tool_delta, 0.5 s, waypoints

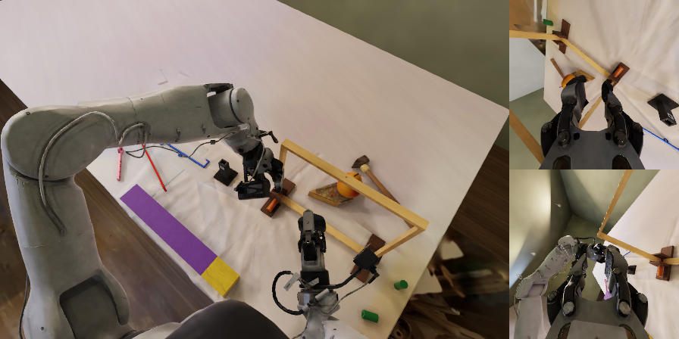R 120 565 215, -1 -19 98, 36 91 19, 32. L 51 647 330, 45 84 -31, -86 50 10, 25. Camera 868, 0 86 50, 100 0 0

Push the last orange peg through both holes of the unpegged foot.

R487513453533453461501 L547418430526501443501
